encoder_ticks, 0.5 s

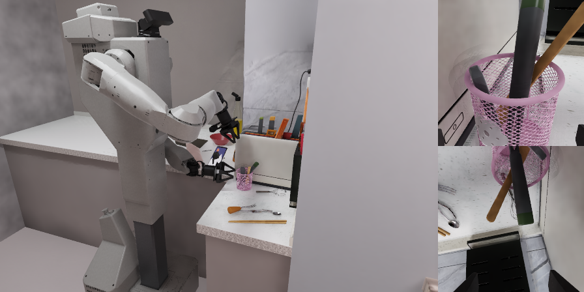R joints -69 -17 92 113 51 -17 90, 440 139 271, 48 4 -88, 16 98 14, 48. L joints -29 10 -19 -103 2 -15 -32, 420 161 75, 98 19 -5, 19 -98 1, 89. Camera 803 -1135 717, -31 89 -34, 94 33 0
1260,1854,3099,3337,2629,1851,3077,48,1714,2164,1832,871,2067,1878,1679,89

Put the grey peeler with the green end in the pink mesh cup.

1245,1853,3117,3338,2616,1838,3061,48,1689,2181,1831,845,2067,1879,1690,90
